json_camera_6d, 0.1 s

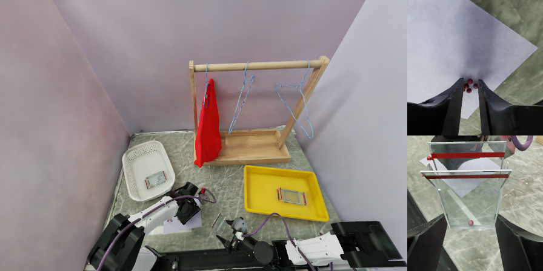R 81 390 697, -78 -29 55, 59 -63 50, 66. L -88 401 812, 19 56 81, 61 58 -54, 19. Camera 893, -3 -66 -75
{"right": {"position": [0.081, 0.390, 0.697], "rotation": [-0.198, -0.716, -0.669, 0.589, -0.633, 0.503], "gripper": 0.066}, "left": {"position": [-0.088, 0.401, 0.812], "rotation": [0.767, -0.598, 0.233, 0.614, 0.578, -0.537], "gripper": 0.019}}

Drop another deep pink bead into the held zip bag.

{"right": {"position": [0.081, 0.390, 0.697], "rotation": [-0.199, -0.716, -0.669, 0.589, -0.633, 0.502], "gripper": 0.054}, "left": {"position": [-0.085, 0.399, 0.815], "rotation": [0.765, -0.604, 0.224, 0.616, 0.582, -0.532], "gripper": 0.019}}
